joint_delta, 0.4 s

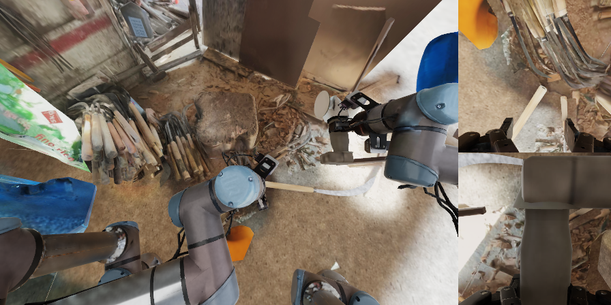R joints 78 -94 99 -116 -81 -13, 574 -349 330, 38 7 -92, -6 100 5, 50. L joints 21 -90 100 -117 -84 -1, 355 -64 285, 21 -25 -95, 91 41 9, 64. Camera 227 5 875, 39 7 -92, 7 -100 -4

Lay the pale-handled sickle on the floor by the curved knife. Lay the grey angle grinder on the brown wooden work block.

R661631363496480509460 L576328581612482431499
